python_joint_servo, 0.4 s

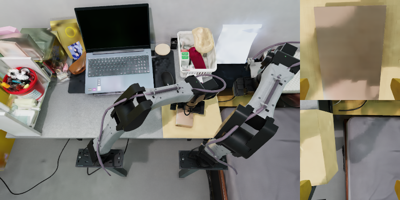R joints -36 84 82 -74 0 -37, 240 -407 206, 20 -14 -97, 0 -99 14, 94. L joints -63 128 106 -63 -9 -54, 229 -163 63, 19 -1 -98, -14 -99 -2, 94. Camera -139 -17 857, 46 3 -89, 2 -100 -2
right.servo_j([-0.637, 1.474, 1.434, -1.295, -0.003, -0.650])
right.gripper.move(0.094)
left.servo_j([-1.101, 2.227, 1.851, -1.100, -0.157, -0.947])
left.gripper.move(0.094)

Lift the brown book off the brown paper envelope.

left.servo_j([-1.080, 2.242, 1.763, -0.993, -0.156, -0.935])
